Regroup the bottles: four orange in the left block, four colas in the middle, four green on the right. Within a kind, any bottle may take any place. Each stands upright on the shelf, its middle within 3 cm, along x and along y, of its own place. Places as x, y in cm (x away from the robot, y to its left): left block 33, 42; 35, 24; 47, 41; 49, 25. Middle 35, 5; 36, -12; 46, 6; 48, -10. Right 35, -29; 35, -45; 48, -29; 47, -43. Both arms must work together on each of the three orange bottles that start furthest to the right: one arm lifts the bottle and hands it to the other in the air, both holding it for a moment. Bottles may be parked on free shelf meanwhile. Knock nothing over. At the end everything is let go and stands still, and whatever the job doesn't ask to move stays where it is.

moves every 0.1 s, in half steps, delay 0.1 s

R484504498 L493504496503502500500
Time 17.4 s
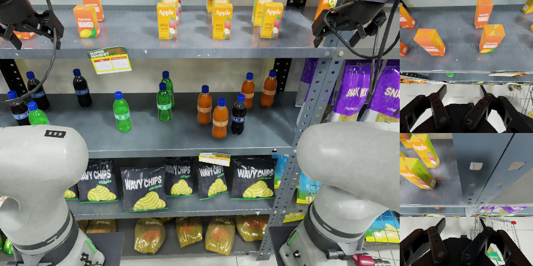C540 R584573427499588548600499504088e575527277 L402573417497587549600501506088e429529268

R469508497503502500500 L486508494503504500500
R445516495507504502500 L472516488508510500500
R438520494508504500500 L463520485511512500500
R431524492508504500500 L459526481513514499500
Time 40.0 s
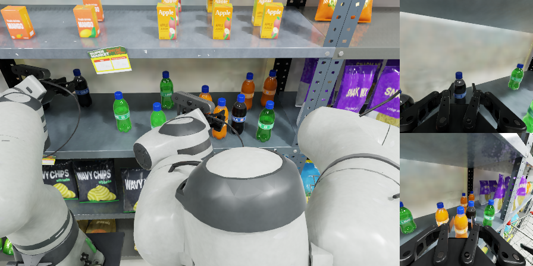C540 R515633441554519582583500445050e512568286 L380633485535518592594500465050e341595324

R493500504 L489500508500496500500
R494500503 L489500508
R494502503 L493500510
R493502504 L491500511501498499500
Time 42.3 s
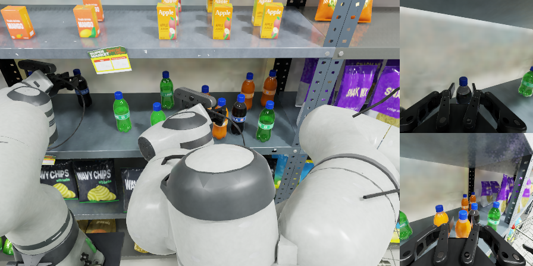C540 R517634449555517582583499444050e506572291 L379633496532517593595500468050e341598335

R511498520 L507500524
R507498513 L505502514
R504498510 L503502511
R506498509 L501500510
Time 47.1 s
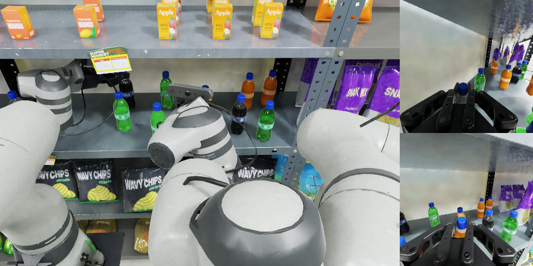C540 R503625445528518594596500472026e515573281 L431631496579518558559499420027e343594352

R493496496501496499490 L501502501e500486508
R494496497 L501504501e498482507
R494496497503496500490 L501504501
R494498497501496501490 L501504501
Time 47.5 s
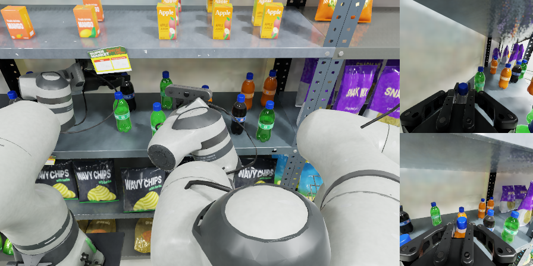C540 R501624444526517595597500474026e516574280 L431633496580518558559499419027e344593353

R496498499 L499504501
R501496499
R501496501
R499496501
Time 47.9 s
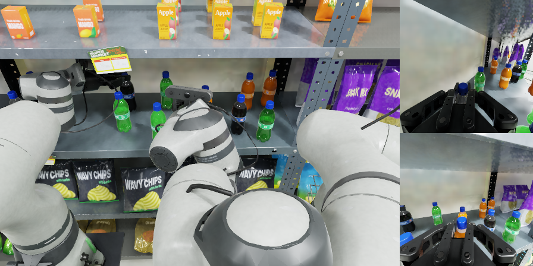C540 R501625444524517595597500476026e516574279 L431633496580517558559499419027e344593353

R499496501
R499496501
hold
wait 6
R493496496500492500490 L500502500501502501540
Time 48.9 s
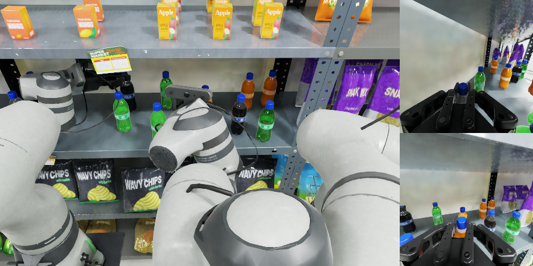C540 R501624444524517596597500476026e517575279 L431633496580517558559499419027e344593353

R483494491500486500490 L500502500501502501540
R469490483500474500490 L499502501500500500540
R462488475500470500490 L503494500500500500540
R452486471500464500490 L503492500500500500540e499478504
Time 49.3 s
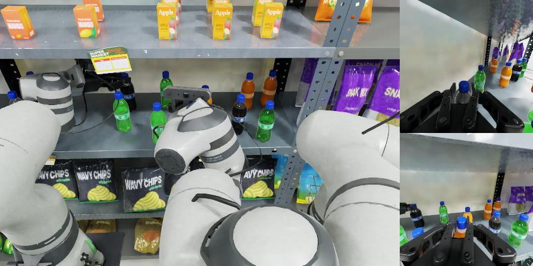C540 R495623442512517598599500488026e519578277 L431634496580518558559500419049e344593353

R452486471500464500490 L500496500500500500535e498474507
R445488470500464500490 L487498490500500500526
R445490470500464500490 L478498483500500500517
R442492470499468501490 L458502466500500500508
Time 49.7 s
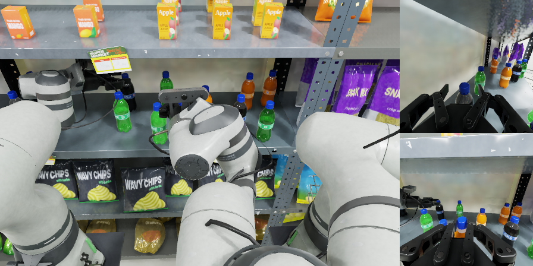C540 R484620435486517598599499514026e523588273 L430634496580518558559500419084e343589352

R442492470500470503490 L448500456
R441496474500476500490 L444500448497502503500e487452446
R434500475500476500490e489500508 L448500447496504504500e489440452
R434502486499484501490e477478514 L457500444493504510500
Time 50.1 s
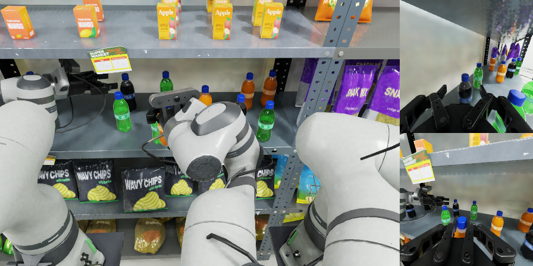C540 R473619430468517593595499532026e524596274 L420634489579518558559499419088e341587344

R434504495499488501490 L462498444491506511500
R432506508500492500490 L465500439491506511500
R429506510500494500490e467482526 L465500436491506511500
R436506520e461472532 L468502433493504510500
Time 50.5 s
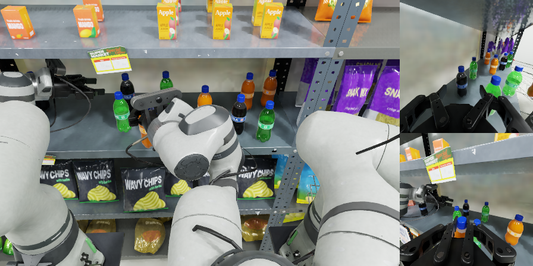C540 R458620428459517589591499542026e520594277 L412634478580528554556500417088e340573335

R435504525 L474504430494506508500
R440502525499498501490 L480506430496504507500
R447502523 L482506430496504507500
R456500524e471484531 L491506431497504506500
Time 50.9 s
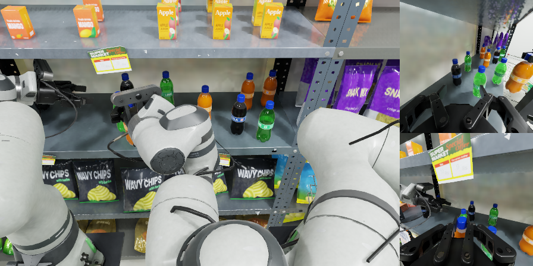C540 R445620432458517589590500543026e513591283 L406635464579536550553499415088e341564324

R459498524e473478529 L494506428499504504500
R462500521 L501508429
R467502518 L507510427499502501500
R472500517 L515512429
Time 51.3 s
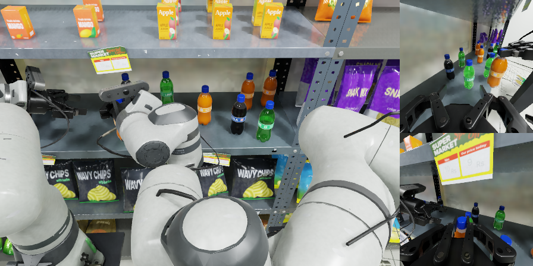C540 R436620437457518589590500544026e508588289 L405637448579539547552500414088e345559312

R473496515 L518512432
R474496514 L530512440501500499500
R479498512 L535514444503498497500e516510448
R484500510 L532512464e509514466
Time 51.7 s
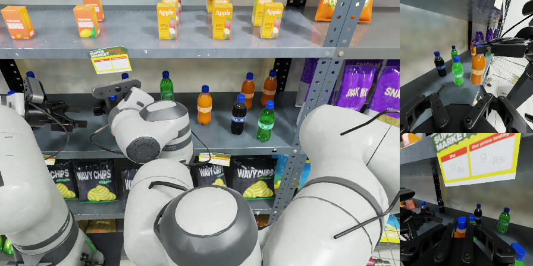C540 R430620440457517589590500544026e505588293 L409639435579540546551499414088e348556302

R490500507e491484511 L526506483
R490498507e491482511 L530504505500500497500
R487500507 L541504513
R484500510 L542504520
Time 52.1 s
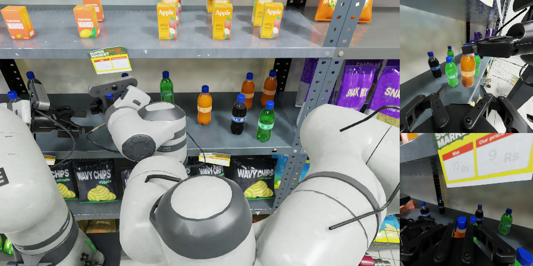C540 R428620441457517589590499544026e504586295 L414640432580538547551500414088e349559298

R486498508 L535502522
R490498507 L527502519
R494498503 L527502516
L525502514
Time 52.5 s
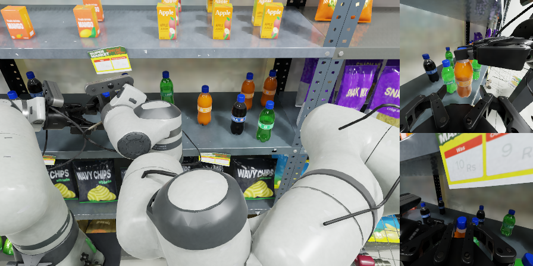C540 R425620442457517589590500544026e503586297 L423641436580538547551500414088e346561306

L524502513
L520504512
L517504509
L508504506
